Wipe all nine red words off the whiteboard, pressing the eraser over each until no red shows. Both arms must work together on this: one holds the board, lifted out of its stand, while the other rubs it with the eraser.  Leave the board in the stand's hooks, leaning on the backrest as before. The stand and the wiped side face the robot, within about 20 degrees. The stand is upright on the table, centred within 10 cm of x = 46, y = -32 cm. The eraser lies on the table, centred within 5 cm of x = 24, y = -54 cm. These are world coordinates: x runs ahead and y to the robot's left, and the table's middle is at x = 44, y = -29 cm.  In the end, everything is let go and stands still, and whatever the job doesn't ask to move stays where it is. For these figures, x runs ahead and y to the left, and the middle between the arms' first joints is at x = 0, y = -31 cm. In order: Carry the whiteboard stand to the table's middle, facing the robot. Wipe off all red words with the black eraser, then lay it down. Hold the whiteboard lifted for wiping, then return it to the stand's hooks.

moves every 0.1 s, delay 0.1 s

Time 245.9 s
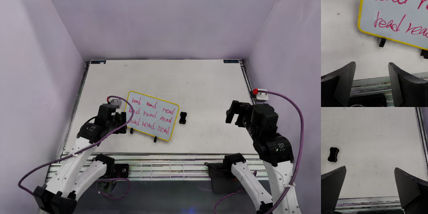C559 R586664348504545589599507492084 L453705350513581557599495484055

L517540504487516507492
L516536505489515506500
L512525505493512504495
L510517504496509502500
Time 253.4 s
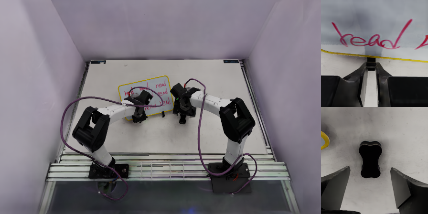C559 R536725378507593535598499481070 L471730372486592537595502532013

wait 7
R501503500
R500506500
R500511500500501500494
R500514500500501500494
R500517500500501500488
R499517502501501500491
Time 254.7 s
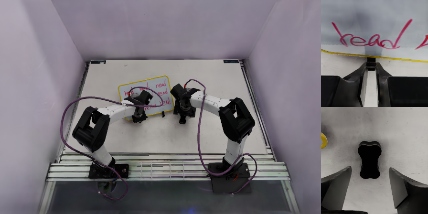C559 R536727377508594534598499481064 L471730372486592537595502532013

R498513503501501500494
R497512503502501500493
R498512503502501500494
R498512502501501501495
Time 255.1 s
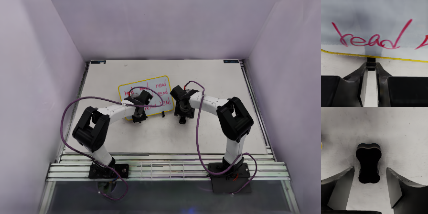C559 R536730377508594534598498480053 L471730372486592537595502532013

R498510502
R498508502
R498506502
R498505501
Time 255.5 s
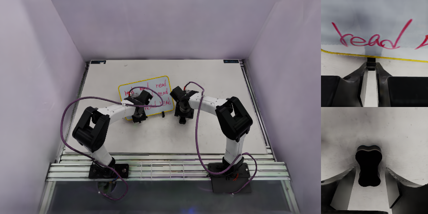C559 R536731378508594534598499480051 L471730372486592537595502531013

R499505501
R499505500
R499505500
R499504500
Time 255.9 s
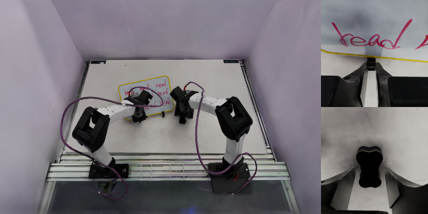C559 R536732378508593535598499480051 L471730373486592537595502531013

hold
hold
hold
hold
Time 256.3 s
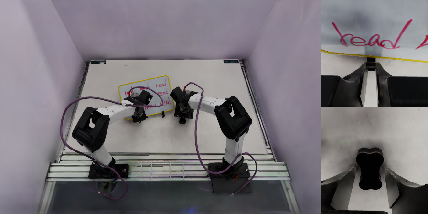C559 R536733378508593535598499479051 L471729373486592537595502531013

hold
R500499499500499500494
R500499499500499500494
R500499499500500500487
R500499500500500500487
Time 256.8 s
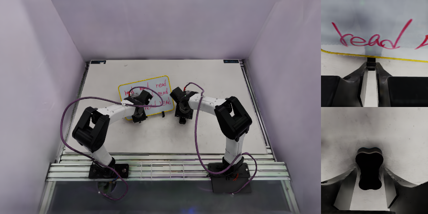C559 R536733378508593535598499479044 L471729373486592537595502531013

R499499500500499500487
R499499500500499500487
R499499500500500500487
R499499500500500500487
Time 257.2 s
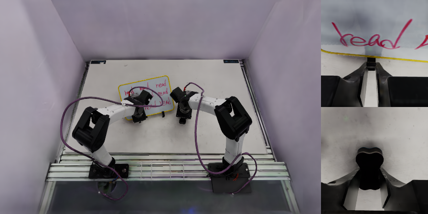C559 R536733378508593535598499479031 L471729373486592537595502531013

R500499500500500500487
R500499500500500500494
R500499500500500500494
R500499500500500500494
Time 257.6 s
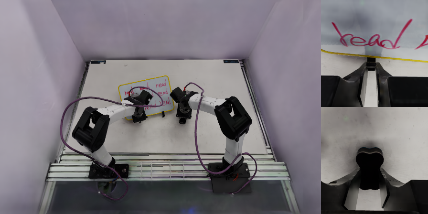C559 R536733378508593535598499479030 L471729373486592537595502531013

R500499500500500500504
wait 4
R500495500
R500492500
R501484500501499500500 L503500501
R502476500 L505499502
R509466498505496501500 L514499505500501500490
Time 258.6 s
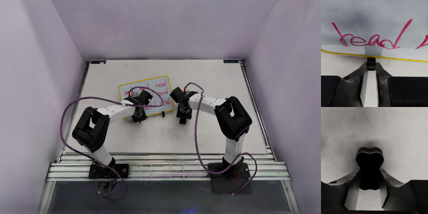C559 R537733377509594533598497479030 L471729373486592537595502531013

R514456497508493502500 L522499508500502500490
R526451493512488502500 L536500513500503500490
R538455488513485501500 L543504515499504501490
R547463484514482499500 L548507515498504502490
